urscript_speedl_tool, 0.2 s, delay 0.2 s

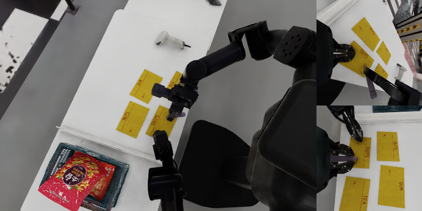R 65 997 234, -16 98 -13, 35 18 92, 21. L 1 1023 145, -17 74 65, 97 1 25, 0. Camera 1044, 0 96 27, 100 0 0

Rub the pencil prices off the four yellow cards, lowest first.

speedl(in_tool([-0.010, 0.101, -0.019, -0.02, 0.01, 0.01]), a=5) # right
rq_move(255) # right
speedl(in_tool([0.000, 0.000, 0.000, 0.00, 0.00, 0.00]), a=5) # left
rq_move(255) # left
